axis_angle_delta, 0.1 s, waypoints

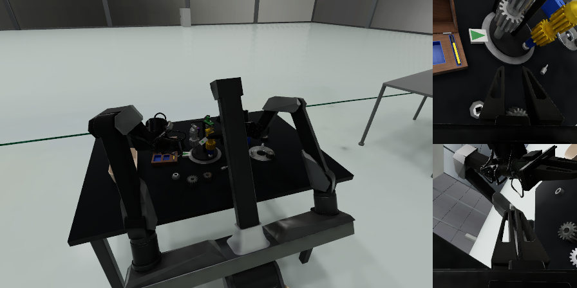R 290 28 203, -18 97 14, 47 21 -86, 3. L 344 146 134, 58 -61 -55, -48 -79 38, 20. Camera -512 246 680, 81 -25 -53, -29 -96 0

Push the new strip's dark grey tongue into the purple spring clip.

right position: -0.3 -0.2 1.8; rotation: 0.15 -0.96 0.23 13.5; gripper: 0.0
left position: -4.2 -1.6 4.2; rotation: -0.78 0.18 -0.60 16.1; gripper: 2.3
